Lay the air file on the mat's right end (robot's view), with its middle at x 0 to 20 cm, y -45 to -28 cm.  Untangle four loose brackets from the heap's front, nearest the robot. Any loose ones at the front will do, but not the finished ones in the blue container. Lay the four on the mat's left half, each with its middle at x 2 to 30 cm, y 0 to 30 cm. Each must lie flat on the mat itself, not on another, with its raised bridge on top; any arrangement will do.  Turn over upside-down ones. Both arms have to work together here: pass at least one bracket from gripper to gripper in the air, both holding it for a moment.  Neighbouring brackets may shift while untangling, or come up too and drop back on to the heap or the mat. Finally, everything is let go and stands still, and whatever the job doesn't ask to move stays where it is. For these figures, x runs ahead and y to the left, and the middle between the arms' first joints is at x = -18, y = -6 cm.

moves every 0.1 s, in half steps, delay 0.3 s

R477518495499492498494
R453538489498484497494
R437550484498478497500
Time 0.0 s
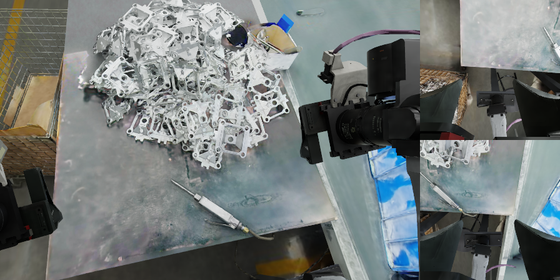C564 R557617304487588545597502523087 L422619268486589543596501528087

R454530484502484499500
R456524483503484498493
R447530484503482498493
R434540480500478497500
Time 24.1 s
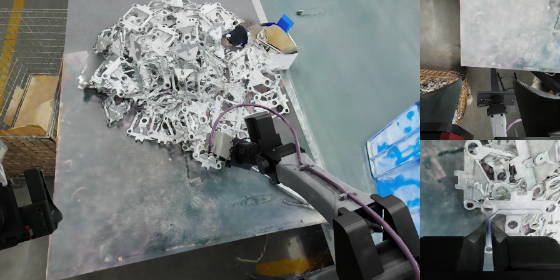C564 R515680325439573531518474595007 L422620268486589543596501528087

R516384506518500504494
R516378508521500505494
R510400515521500505494
R505426521518500504494
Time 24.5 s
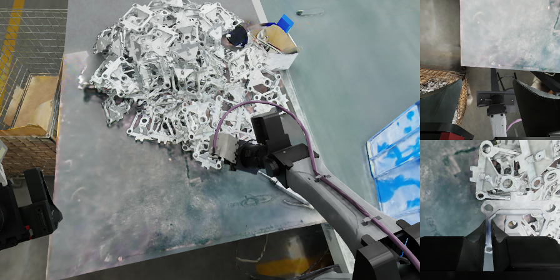C564 R518670318441575529518477596007 L422620268486589543596501528087

R504448519515498504494
R506458518514498502494
R504458519514498502494
R503458518514498502494
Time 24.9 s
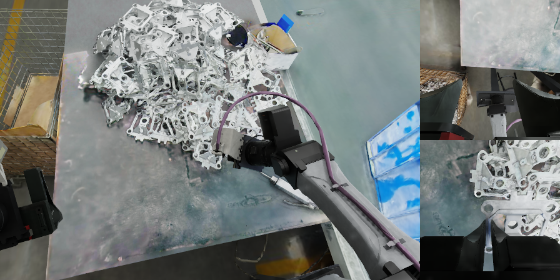C564 R519663318440573532519474595007 L422620268486589543596501528087

R503458518512500503494
R503458518512500503494
R503458518512500503494
R503458518512500503494
R503458518512500503494
R503462515512498503494
R503472510510498503494
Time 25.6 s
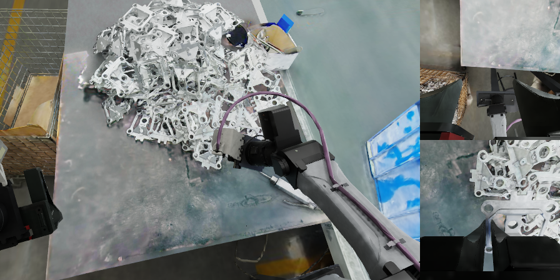C564 R519663318440573532518474595007 L422620268486589543596501528087

R501484504506498501494
R498492501
R498494501
R498494501
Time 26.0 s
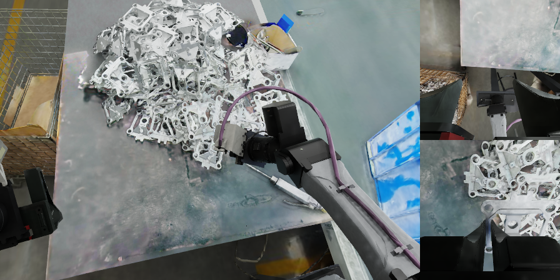C564 R520659320439571535519470593007 L422620268486589543596501528087

R498492501
R498494501
R498494501
R498492501
R498494501
R498494501
R498492501
R498494501
R486486498490502510494 L513510515507502485500
R474478494477504519494 L528520529512506469500
R459474495467506529494 L541528540517508456494
R454484494458506535494 L549530544520510449494
R455492488451508535494 L554530548522510445493
R454492484450508536494 L558528547521512443500
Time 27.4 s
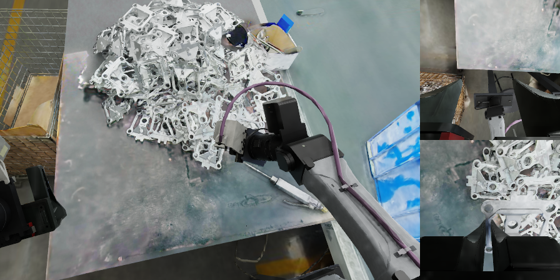C564 R518655320437570533521475594007 L424621270493588546596494526086

R452486485452508536494 L559524544521512440494
R451484483451508538494 L559522544521512440500
R453484482448508537494 L559522544520512439495
R453484482447508536494 L559522544520512439500
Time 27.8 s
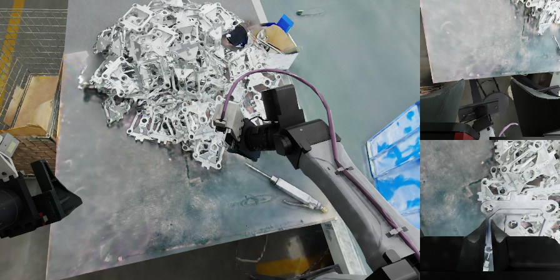C564 R512652319427564522527498596007 L430627278515582555593470520077

R451482483448508537494 L557522543519510437495
R451480486448506537494 L558520540519510437500
R453480482447506536494 L557518535518512436494
R453482482445506537494 L558516533515512435500
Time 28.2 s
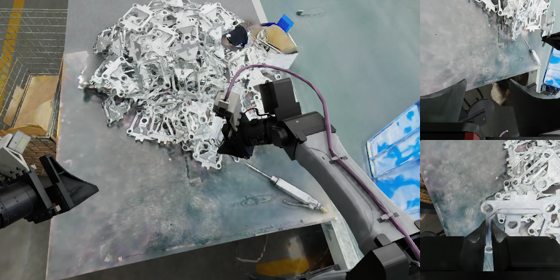C564 R506649317417555513530523593007 L437632286537569562583445511071

R454482481444506535494 L561516530514514434495
R457492471436504534494 L561516527511514433500
R459508463429502531494 L566516524507518431495
R458516459425502529494 L567518518500518428500
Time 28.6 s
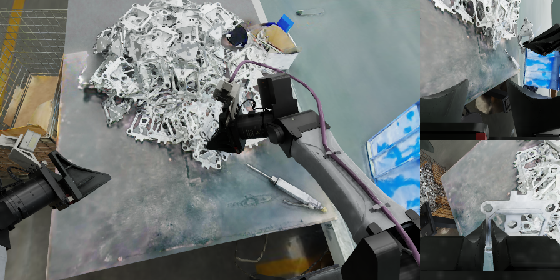C564 R499643318409539510527542586007 L443637294554548569568426498064

R457516457422500529494 L565522512495520427494
R457516457421500527494 L563528506484522423500
R461518459417500525494 L567536504473522424495
R465524461416500520494 L565542505458520427500
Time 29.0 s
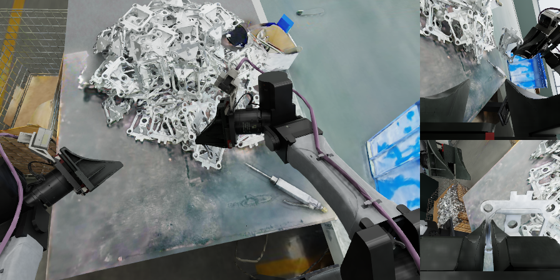C564 R491637318402518507517562576007 L450639305567514572548417472058

R473532470425498512494 L550532504454516439500
R475532476428500510494 L539516507463508458500
R474530481440502509494 L531506510471502474500
R474528484445502510494 L530504511485500486500
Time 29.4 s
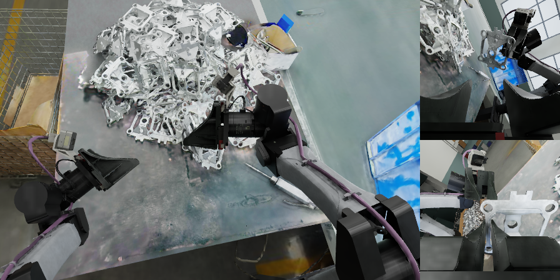C564 R486633315400504504505577563007 L460642307576495564524410464053

R479532491450504506494 L524506510491498491500
R479532498453506507494 L512508506494496495500
R478530501457508506494 L505508504495496496500
R478528501459508507494 L501508502495496496500
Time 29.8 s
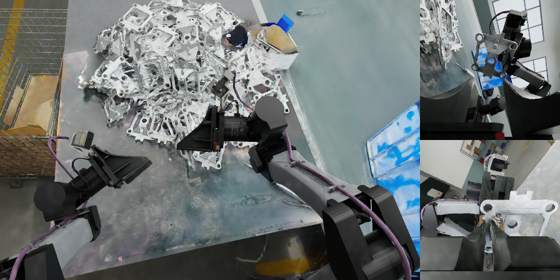C564 R483632311400496501497588548007 L465643308578492562511404474053

R478530501459508507494 L501508502
R478530503460510506494 L501508502
R483532507465508503494 L503508500
R489532508474508501494 L503508500
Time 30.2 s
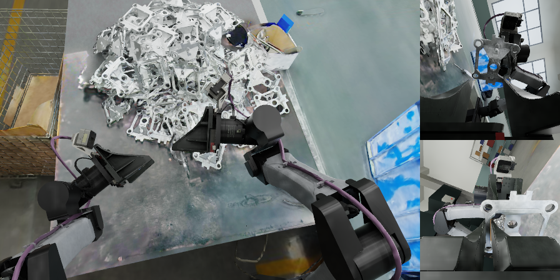C564 R480630310401490502492592538007 L466643308577492563511404475053

R493534507480508500494 L503508500
R492534506482508498494 L503508500
R492536506484508499494 L503508500
R493534505486506498494 L503508500
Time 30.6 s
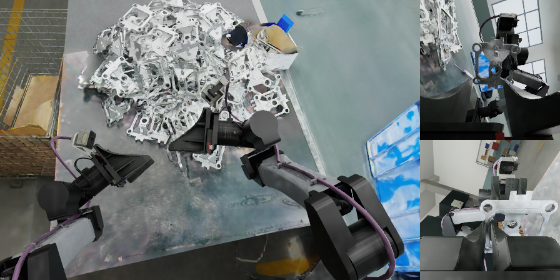C564 R479630310401488503489595529007 L466643309577492563510404475053

R493534505486506498494 L502508499
R493536505486506498494 L502506499
R493536505486506498494 L500504500
R493536505486506498494
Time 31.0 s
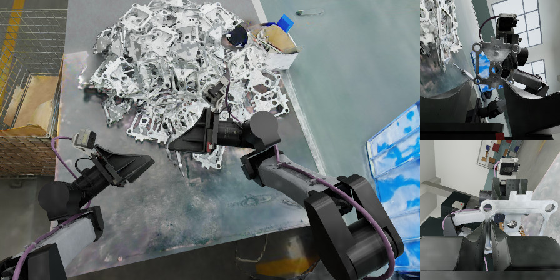C564 R479630310401487504489595528007 L466643309577492564510404475053

R493536505488506497494
R493536505488506497494
R493530505489504498494
R495524503492504499494
